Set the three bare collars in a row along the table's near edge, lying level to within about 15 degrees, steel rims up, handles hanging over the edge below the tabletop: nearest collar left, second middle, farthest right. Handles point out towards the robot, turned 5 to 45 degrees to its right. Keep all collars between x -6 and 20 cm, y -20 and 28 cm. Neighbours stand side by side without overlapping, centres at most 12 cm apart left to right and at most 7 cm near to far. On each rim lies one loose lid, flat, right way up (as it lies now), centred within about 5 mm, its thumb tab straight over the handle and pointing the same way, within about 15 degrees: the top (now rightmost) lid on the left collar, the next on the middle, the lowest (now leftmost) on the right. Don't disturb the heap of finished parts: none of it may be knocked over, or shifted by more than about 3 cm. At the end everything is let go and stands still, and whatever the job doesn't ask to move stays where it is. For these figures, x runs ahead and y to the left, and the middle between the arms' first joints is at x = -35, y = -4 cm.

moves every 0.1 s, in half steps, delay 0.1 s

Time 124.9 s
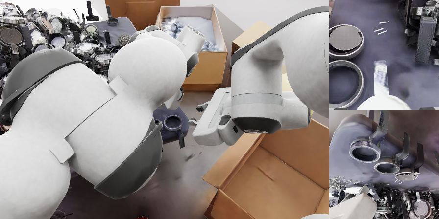C550 R520627349428558539453501412045e552509254 L490652384458589480462503592056e473556292

L489484449497446505500
L489488451495446505500
L490492455495446505500
L491496457495444505500
L492498461495444505500
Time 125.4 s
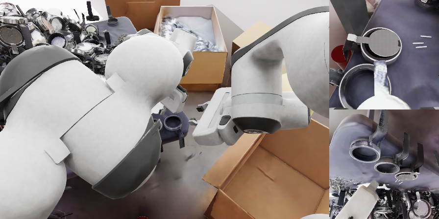C550 R520627349428558539453501412045e552509254 L489653375466587465432503573056e473554291

L492498463493444504500
L493498467491446505500
L492498471490446503500
L493500475488446503500e475486521
L494500477488444503500e473488522
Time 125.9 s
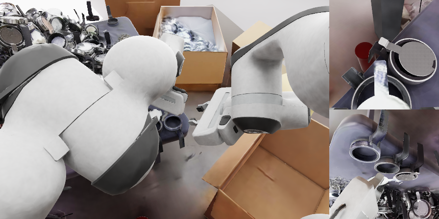C550 R520627349428558539453501412045e552509254 L487656368478585452411502545056e472554293

L496500478488446501500
L500494484490462501500
L502492485489462499500
L506490484489458499500
L507488486489466499500
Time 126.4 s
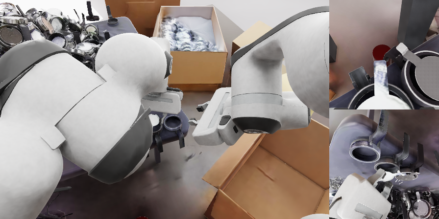C550 R520627349428558539453501412045e552509254 L486660366492582443401502516056e469554296

L503488489487464499500
L505488488487458497500
L506490490486450495500
L504492493484448496500
L502486493488462495500
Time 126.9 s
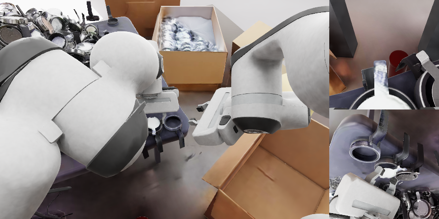C550 R520627349428558539453501412045e552509254 L487662364508578438401502489056e467554297

L503482495491478496500
L507478496495490497500
L511476495495496497500
L512478497
L509478495
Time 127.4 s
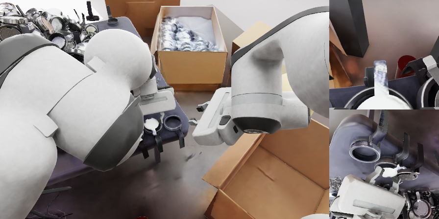C550 R520627349428558539453501412045e552509254 L486662364516576438403502477056e466554299

L506482498
L500488500
L496494501
L496500501
L496502499
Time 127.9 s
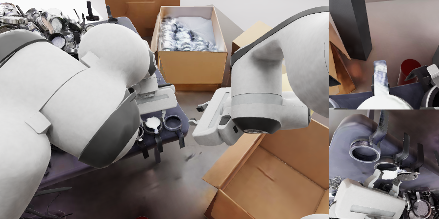C550 R520627349428558539453501412045e552509254 L487660363519575437403504475056e465552299

hold
hold
hold
hold
hold
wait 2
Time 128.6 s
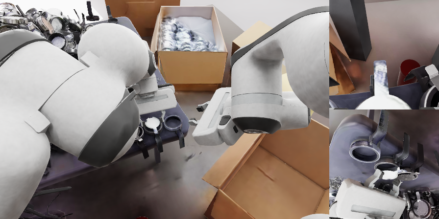C550 R520627349428558539453501412045e552509254 L487660363518575436403503476056e464552299

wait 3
L502508501502498499500
L502514501502496499500
L502518501
L502520501502494499500
L503524503
L501524504
L502526506
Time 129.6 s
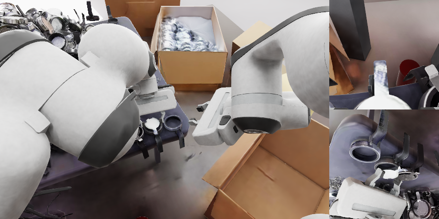C550 R520627349428558539453501412045e552509254 L487660363518575436403502475056e464552299

L502524506
L503522505
L504520507
L504518507
L504518507
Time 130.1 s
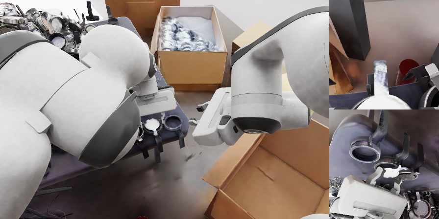C550 R520627349428558539453501412045e552509254 L487661362518575436403502475056e465553299

L504518507
L504516507
L503512505
L503506503
L501500504
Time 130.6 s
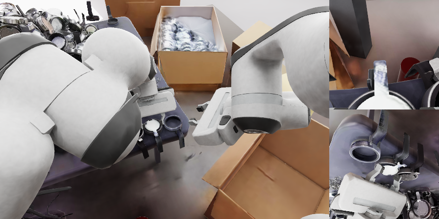C550 R520627349428558539453501412045e552509254 L487664363519575437404502474056e465554299

L501496504
L501496504
L501496504
L501496504
L501496502
hold
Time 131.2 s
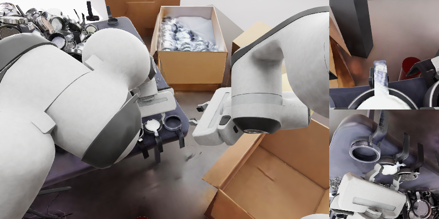C550 R520627349428558539453501412045e552509254 L487664363520575438404503473056e465554300

hold
hold
L499498498498502501514
L499498498498502501508
hold
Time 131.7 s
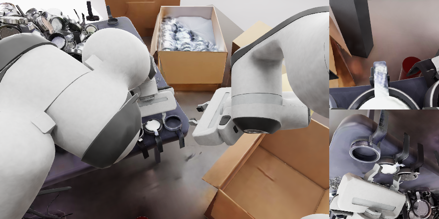C550 R520627349428558539453501412045e552509254 L487664364520576438404503473064e465554300

hold
hold
hold
hold
L496474501
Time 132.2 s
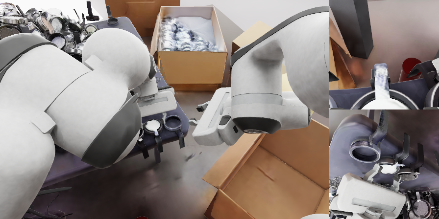C550 R520627349428558539453501412045e552509254 L487663363520575437404503473061e465554300

L496446501
L497440505507516502500
L497438505511532503500
L502444506516546504500
L504452507518552506500
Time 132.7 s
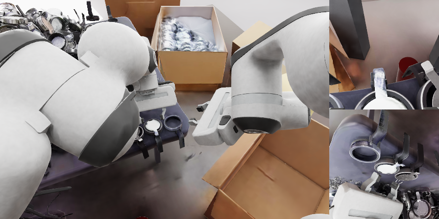C550 R520627349428558539453501412045e552509254 L487657365515576437402504482061e464552299

L506458513518554504500
L505460517518554504500
L504462524517554502495
L501462529519554501495
L502466532518554499493
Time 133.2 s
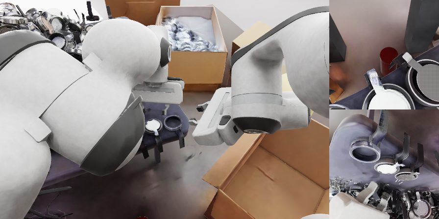C550 R520627349428558539453501412045e552509254 L488650369494582443401504516057e467551296

L503468534518554497493
L505470536518554497493
L504472538517556495493
L506472540517556495493
L506472540517556495493
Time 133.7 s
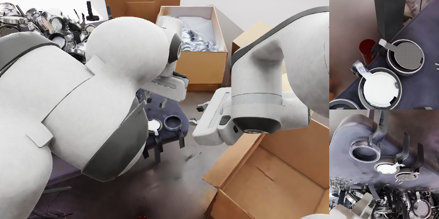C550 R520627349428558539453501412045e552509254 L489646376480587456413504549037e468551294

L506474540515556494493
L506476540513556494493e495482491
L505480542513556494493
L507482542511556493493
L507484542510556491495
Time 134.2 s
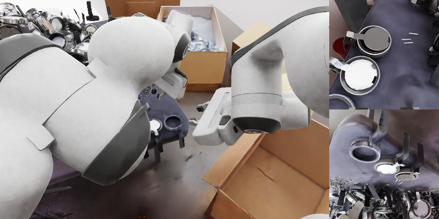C550 R520627349428558539453501412045e552509254 L490643384470591472436503577018e469551294

L506484544508554490495
L506484544506554490493
L506484544506556490495
L504484547506556490496
L504484547504556493495
